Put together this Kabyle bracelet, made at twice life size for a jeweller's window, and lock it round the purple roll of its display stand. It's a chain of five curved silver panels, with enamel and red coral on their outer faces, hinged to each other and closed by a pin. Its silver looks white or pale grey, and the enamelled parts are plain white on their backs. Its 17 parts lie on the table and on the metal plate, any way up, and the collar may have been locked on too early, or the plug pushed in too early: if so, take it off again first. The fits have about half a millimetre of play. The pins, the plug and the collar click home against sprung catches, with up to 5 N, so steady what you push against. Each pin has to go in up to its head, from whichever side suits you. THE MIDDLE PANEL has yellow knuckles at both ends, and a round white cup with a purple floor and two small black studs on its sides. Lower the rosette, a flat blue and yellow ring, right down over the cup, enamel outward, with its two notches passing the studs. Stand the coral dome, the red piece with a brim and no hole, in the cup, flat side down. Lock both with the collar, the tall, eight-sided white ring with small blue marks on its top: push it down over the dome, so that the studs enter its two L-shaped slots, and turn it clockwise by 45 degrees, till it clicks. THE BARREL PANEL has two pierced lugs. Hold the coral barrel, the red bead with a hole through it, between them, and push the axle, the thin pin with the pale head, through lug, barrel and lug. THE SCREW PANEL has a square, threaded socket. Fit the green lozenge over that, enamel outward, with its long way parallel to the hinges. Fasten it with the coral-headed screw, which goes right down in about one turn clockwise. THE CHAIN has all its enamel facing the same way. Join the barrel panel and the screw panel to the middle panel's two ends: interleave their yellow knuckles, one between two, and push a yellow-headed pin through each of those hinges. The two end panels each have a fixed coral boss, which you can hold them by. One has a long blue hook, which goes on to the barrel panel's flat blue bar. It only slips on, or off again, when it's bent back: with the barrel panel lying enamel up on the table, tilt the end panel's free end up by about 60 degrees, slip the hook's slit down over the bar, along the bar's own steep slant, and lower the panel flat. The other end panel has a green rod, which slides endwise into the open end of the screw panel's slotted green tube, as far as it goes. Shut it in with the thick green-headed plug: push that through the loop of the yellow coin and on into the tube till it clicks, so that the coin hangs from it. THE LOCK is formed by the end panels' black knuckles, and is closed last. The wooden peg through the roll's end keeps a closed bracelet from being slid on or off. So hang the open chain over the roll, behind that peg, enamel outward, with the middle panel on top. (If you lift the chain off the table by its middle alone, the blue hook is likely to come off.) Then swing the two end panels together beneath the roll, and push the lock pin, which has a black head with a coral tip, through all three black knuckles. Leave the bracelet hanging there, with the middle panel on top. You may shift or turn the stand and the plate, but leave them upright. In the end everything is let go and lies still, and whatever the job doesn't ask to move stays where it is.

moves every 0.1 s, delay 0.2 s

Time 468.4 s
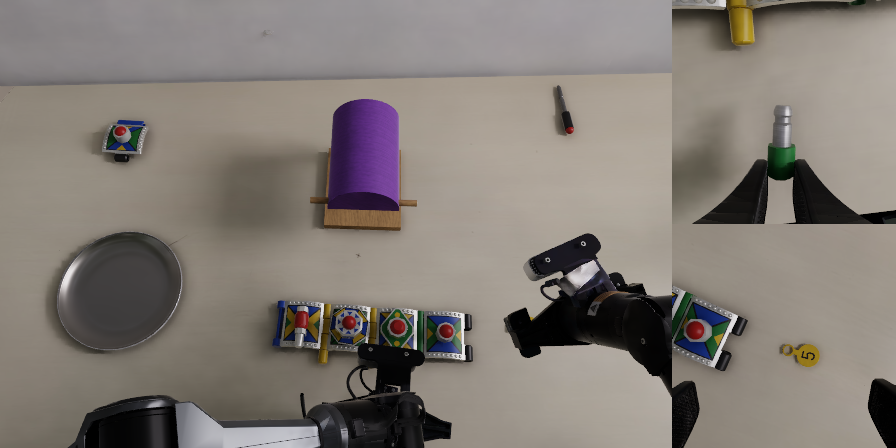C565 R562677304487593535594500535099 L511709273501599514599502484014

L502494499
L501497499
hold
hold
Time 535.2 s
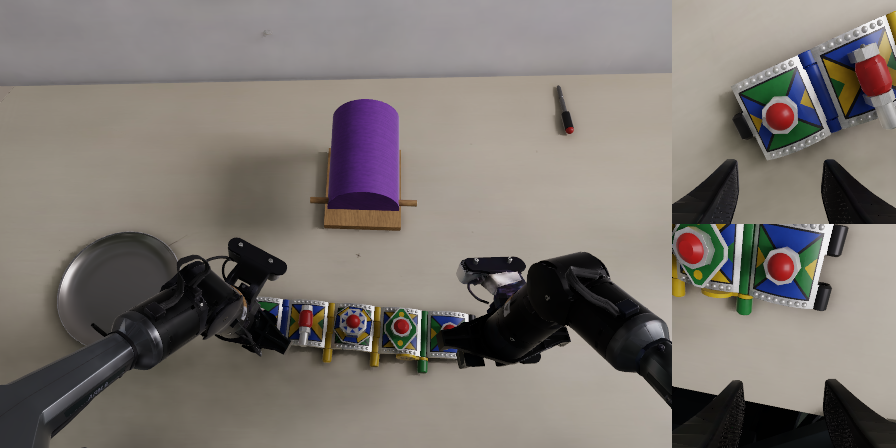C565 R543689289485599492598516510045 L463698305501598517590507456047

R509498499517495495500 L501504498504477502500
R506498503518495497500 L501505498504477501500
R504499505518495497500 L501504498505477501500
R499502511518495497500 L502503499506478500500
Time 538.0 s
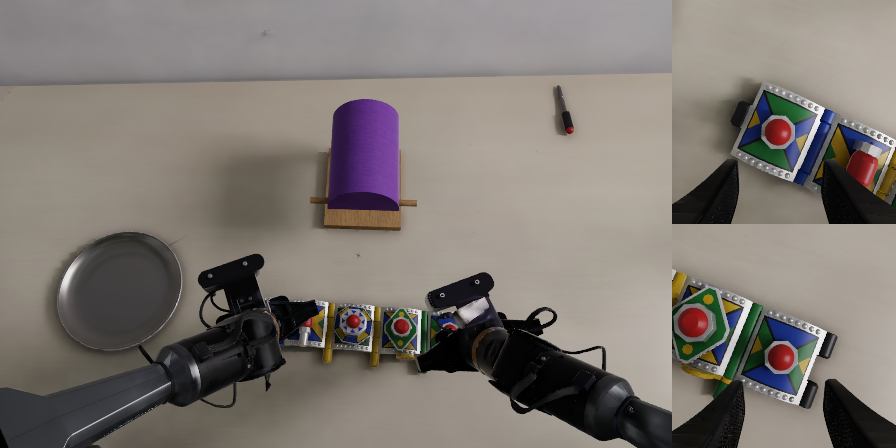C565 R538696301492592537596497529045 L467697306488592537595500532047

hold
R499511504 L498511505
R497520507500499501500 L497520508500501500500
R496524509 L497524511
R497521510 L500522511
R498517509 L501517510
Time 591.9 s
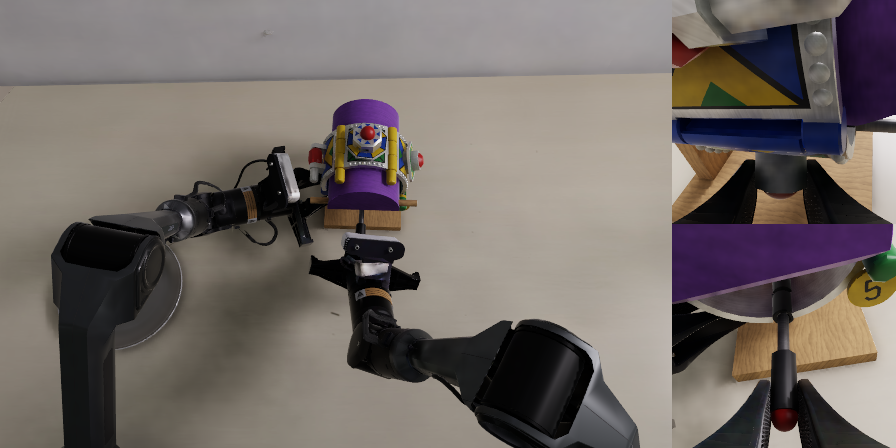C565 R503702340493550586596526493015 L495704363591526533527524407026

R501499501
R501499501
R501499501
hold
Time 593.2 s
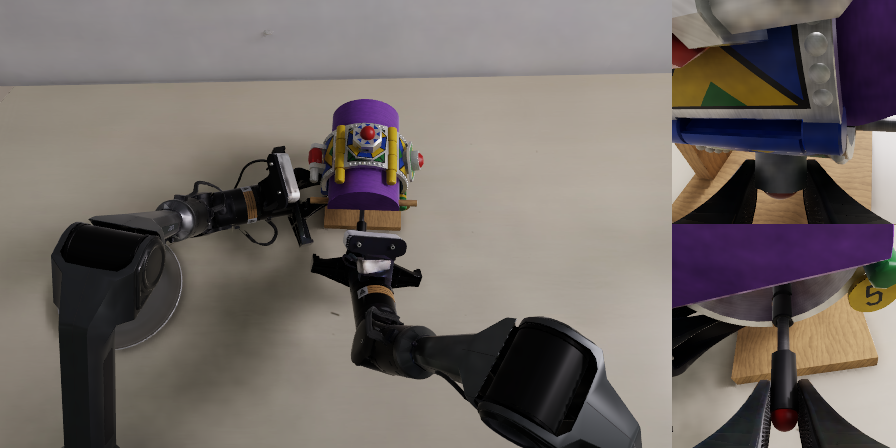C565 R504702341491550586596527494015 L495704363591526533527524407026

R508503509500503493490 L499499500501500500490
R508502510500503484490 L500499499501501500490
R509502511500504480490 L501500498
R509501512500505493490 L502501496500502500490
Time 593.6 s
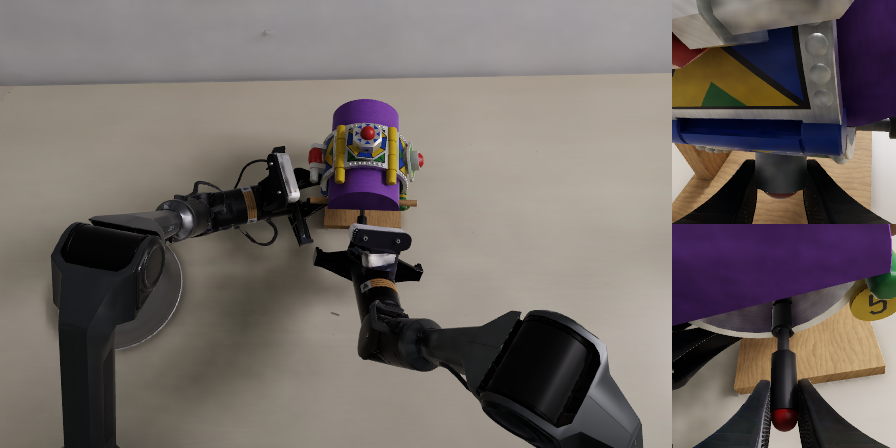C565 R504702344491550586596526495015 L495704363591526533527524407026

R509499512501505505490 L503501495
R509498512502505516490 L503502494500503500490
R510497514503505520490 L504503492500504500490
R510497511502505515490 L504503492500504500490
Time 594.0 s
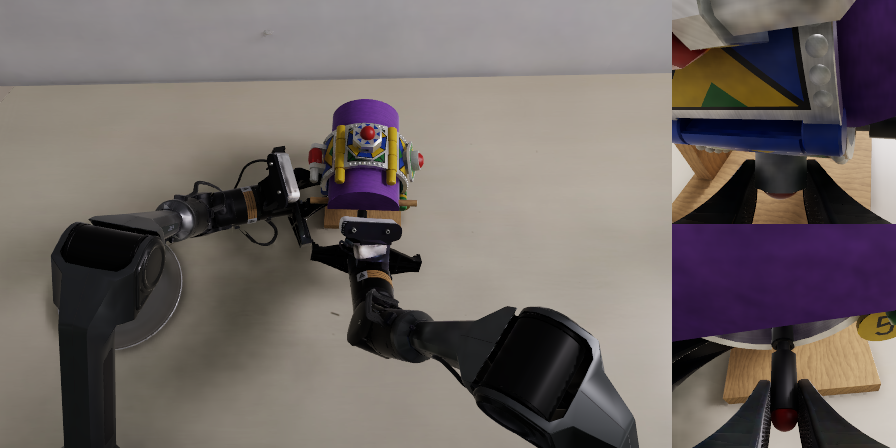C565 R504702346492550586597524495015 L495704363591526533527524407026

R511497511502505502490 L504503492500504500490
R511496512501505490490 L505503491500504500490
R512497513501506483490 L505503491500504500490
R512497515501506481490 L505503491500504500490
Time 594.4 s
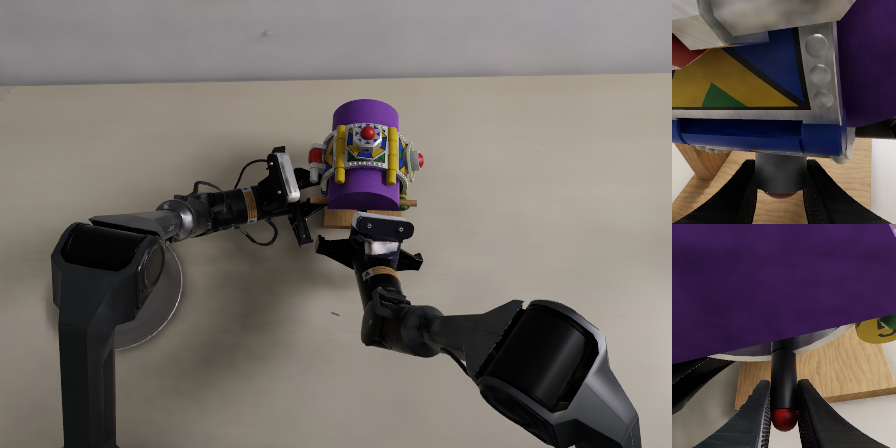C565 R504702348488549586595530495015 L495704363591526533527524407026

R512497514502506493490 L505503490500504500490
R511496513503506506490 L506503490499505500490
R511495513504506517490 L506503489499505500490
R511495513504506521490 L506503489499505500490
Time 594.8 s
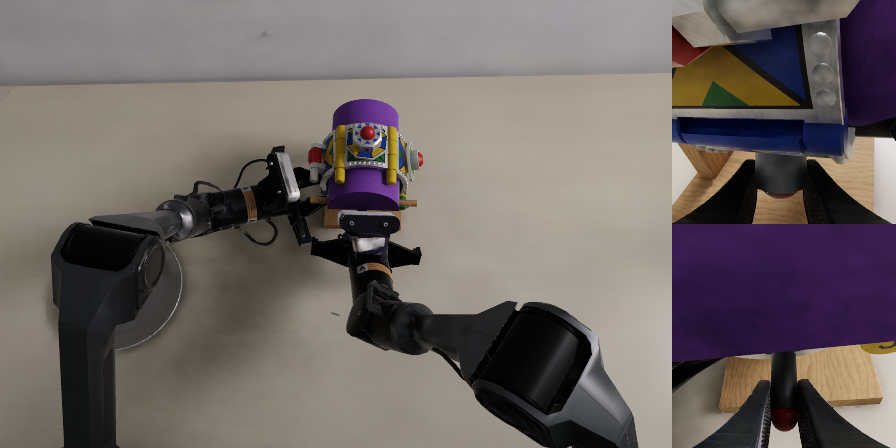C565 R504702348494551586598519495015 L495704363591526534528524407026

R511495513503506509490 L506503489500505500490
R512496513501506496490 L506503489500505500490
R512496512501507486490 L506503489500505500490
R512497512501507482490 L506503489499505500490
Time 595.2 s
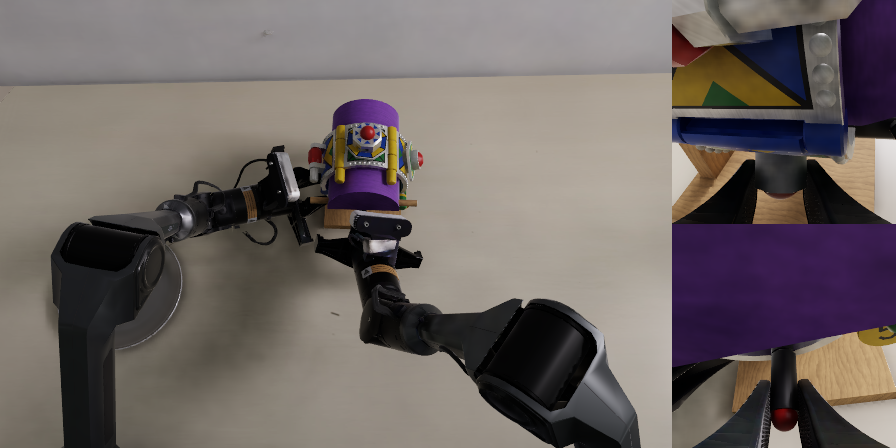C565 R504702348489550586595529496015 L495704363590526534528524407026

R512496512502506494490 L506503489499505500490
R512496513503506507490 L506503489499505500490
R512496513503506510490 L506503489500505500490
R512496513503506507490 L506503489500505500490
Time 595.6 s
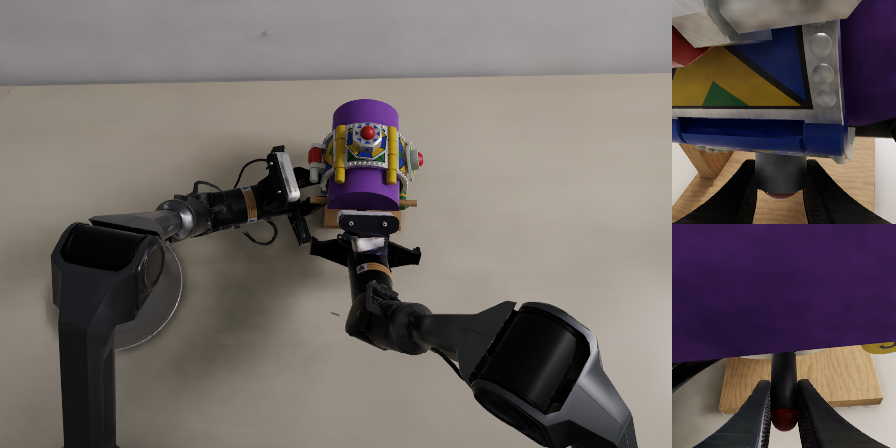C565 R504702348494551586598519495015 L495704363590526534528524407026

R512496513502506504490 L506503489500505500490
R512496512502506502490 L506503489499505500490
R512496512502506502490 L506503489499505500490
R512496512502506502490 L506503489499505500490
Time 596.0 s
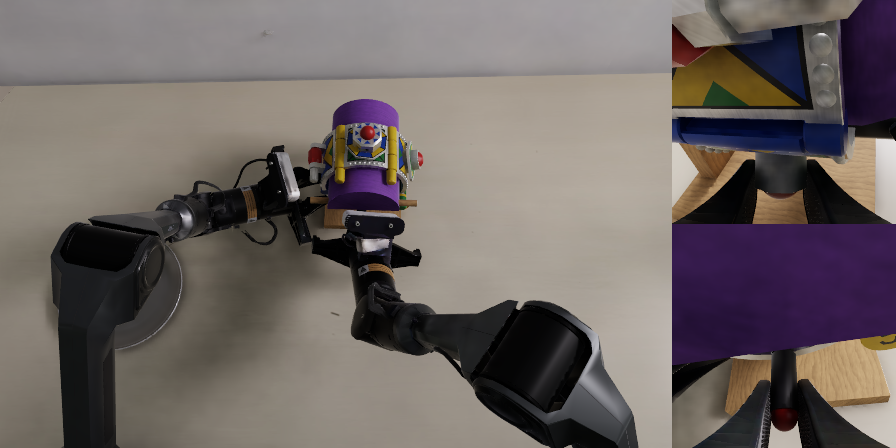C565 R504702348492550586597524495015 L495704363590526534528525407026

R512496512502506502490 L506503489499505500490
R512496512502506502490 L506503489499505500490
R511498510501505502490 L504502492500504500490
R510499508500505502490 L502500494500503500490
R510500508500505502490 L502500494
R508501507500504502490 L501499496500502500490
R507503505499504501490 L499498498501500499490
R507503505499504501490 L499498498
R507504503499503501490 L498497499
R506505502498503502490 L496496501501499499490
R506505502498503502490 L497496501
R506505502498503501490 L497497501
R506505503498503501490 L497497500
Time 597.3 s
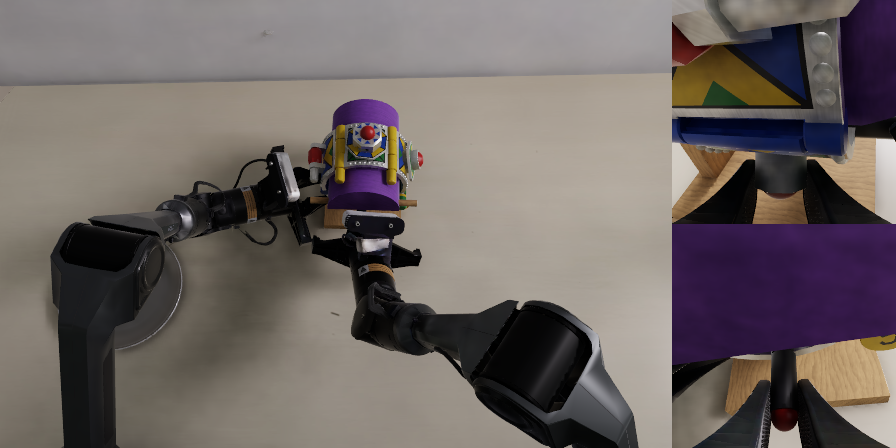C565 R504702348492550586597523496015 L494703363590526534528525407026

R506505503498503501490 L497497500
R506505503498504502490 L497497500
R506505503498504502490 L497497500
R506505503498504502490 L497497500
R506505502498503501490 L497497500
R506506501498503501490 L497497502
R506507500498503501490 L496496504501499499490
R505508499497503501490 L495495505
R505509498497502500490 L495495507501497499490
R505510497497502500522 L494494508501497499490
R505511496496502500522 L493494509501497499490
R505511496496502500517 L493493511501496499520
R505512496496502500500 L491493513502495499520
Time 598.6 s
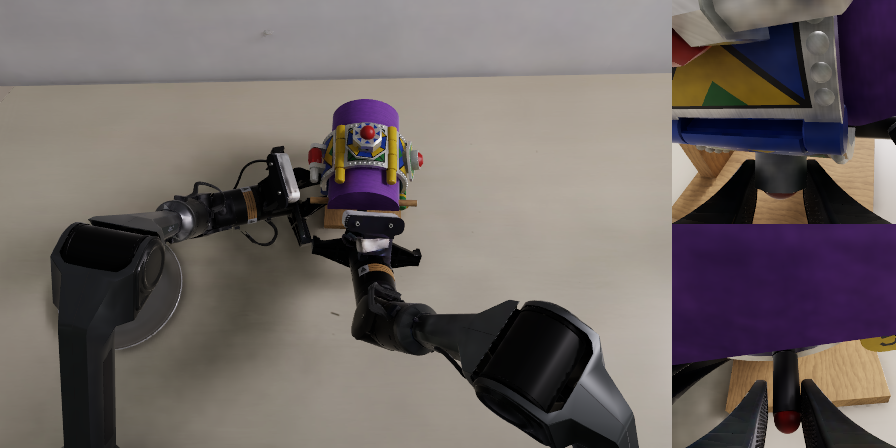C565 R504702348491550586597524496034 L495704363590526534528524407026

R505509483497502500500 L491493513502495499514
R504505470497501500500 L488493514502495499500
R505505472497501500500 L488493515501495499500
R504504470497502499500 L480492509501495499500
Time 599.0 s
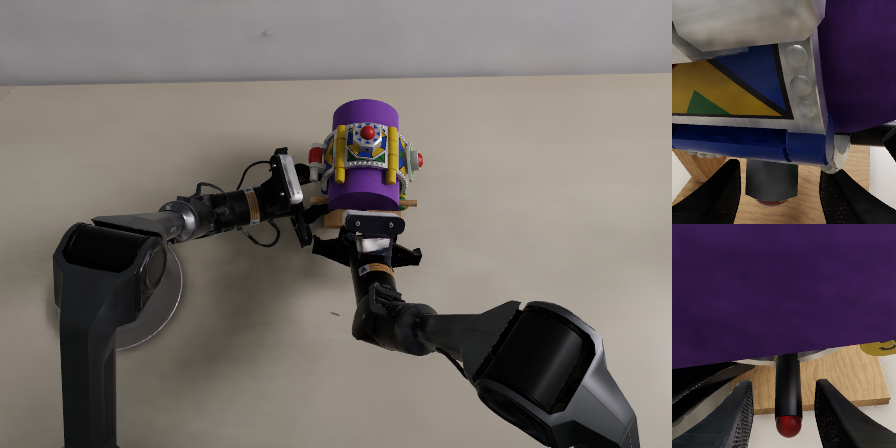C565 R504701346491550586597524497035 L496704362591526533527525407045

R505505472498502499500 L474491505501495499500
R507505472498502499500 L474491501501497500500
R507506476498502499500 L477493502
R507508484497503499500 L479494502
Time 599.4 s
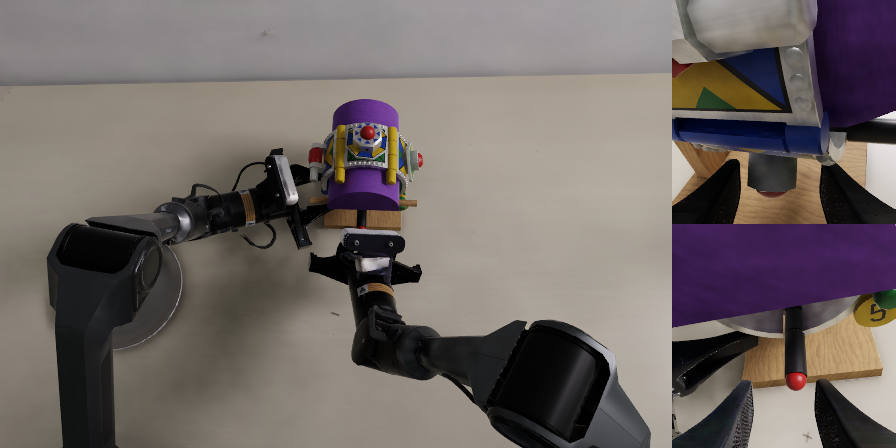C565 R503698339490549587597524498035 L493702361590526534528524407045

R508510490497503499500 L480495501
R508512493497503498500 L481495502
R508512493497502499500 L482496502500498500500
R508512493497502498500 L483496503
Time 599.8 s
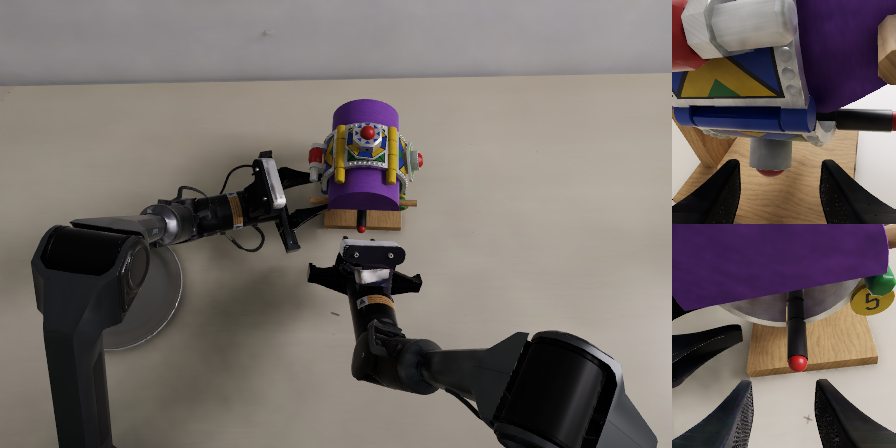C565 R503697337490548587597525498035 L489701359591526533527524407045

R507512493496502498500 L483496503
R505509494497502499500 L483496503
R504507496 L485496504
R502506497 L487497506
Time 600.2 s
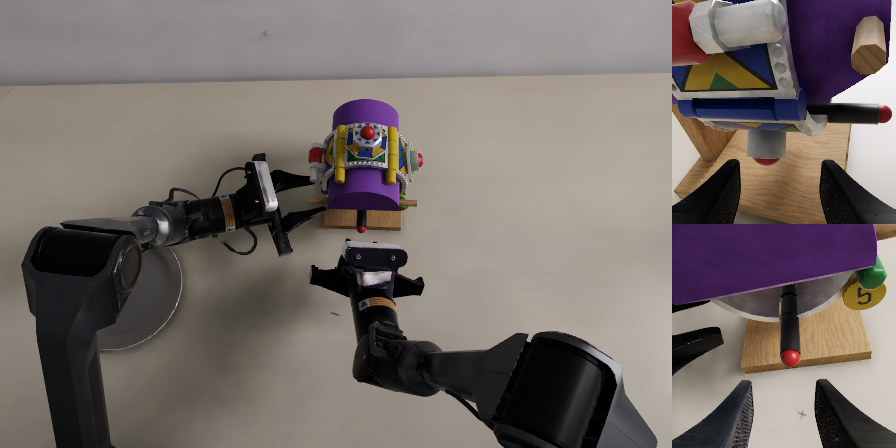C565 R504699335491550586597525495035 L487701357591526532526524407045

R501504499 L489497507
R500503499 L490497507
R500502500 L490497507
L490497508
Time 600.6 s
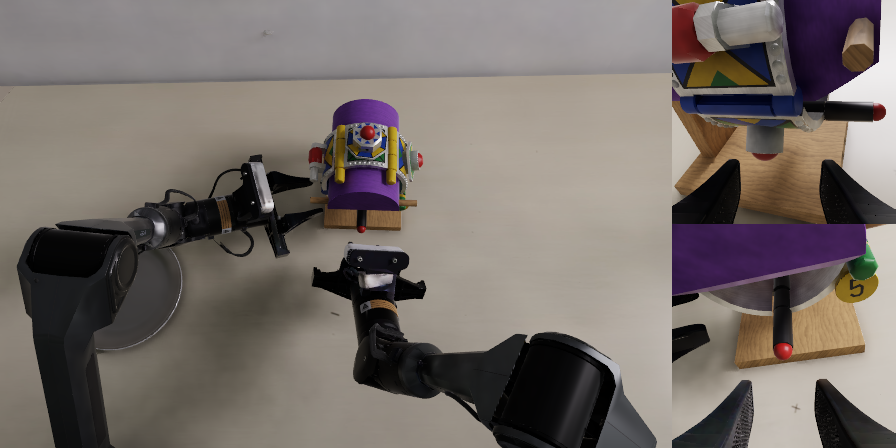C565 R504700335492550586597524495035 L486701357591526532527524407045

L491498507
L495499505
L497499503
L499499502
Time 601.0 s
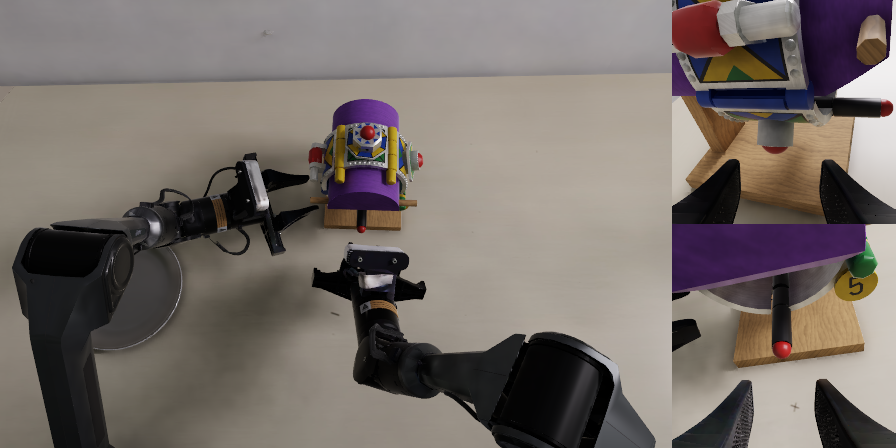C565 R504700335492550586597524495035 L484700358590526534529524407045

L500499502
hold
hold
hold
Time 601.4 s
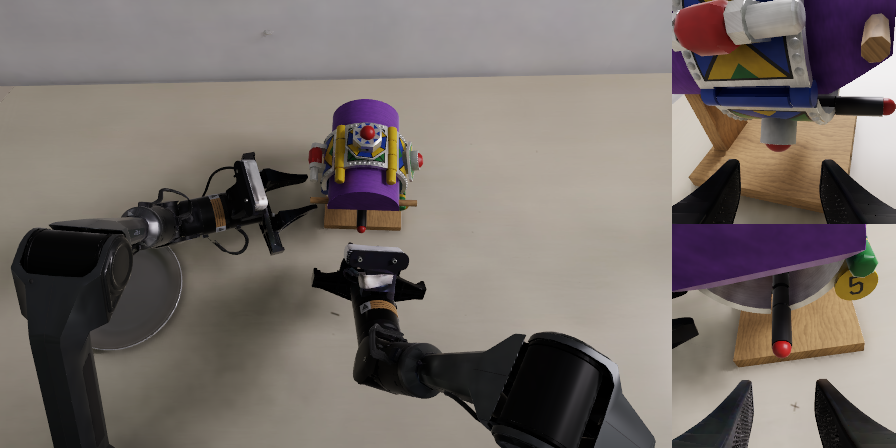C565 R504700335492551586597524495035 L484700358590526535529524407045

hold
hold
hold
hold
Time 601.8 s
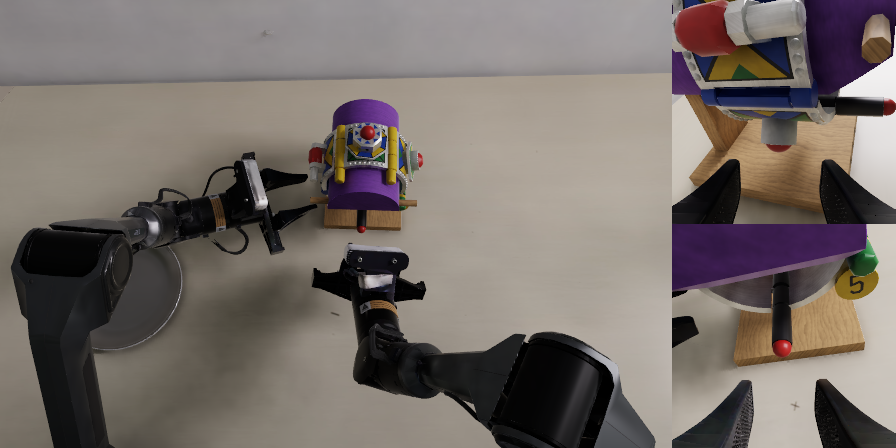C565 R504700335492551586597524495035 L484700359590526535529524407045

hold
hold
hold
hold
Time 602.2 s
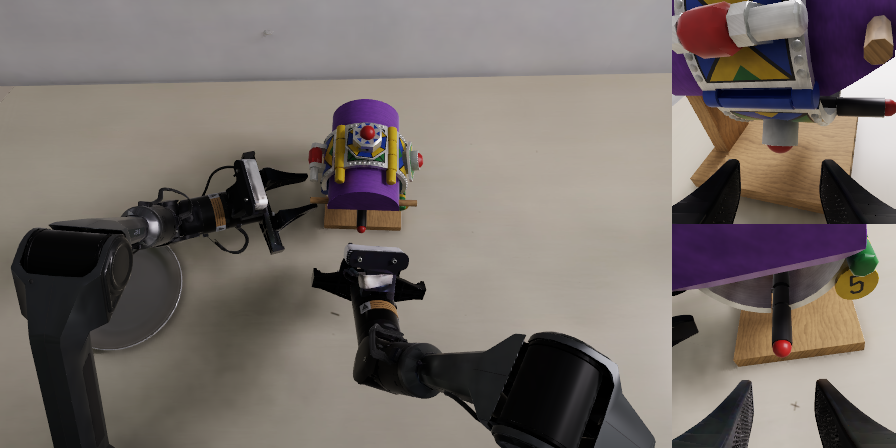C565 R504700335492551586597524495035 L484700359590526535529524407045

done
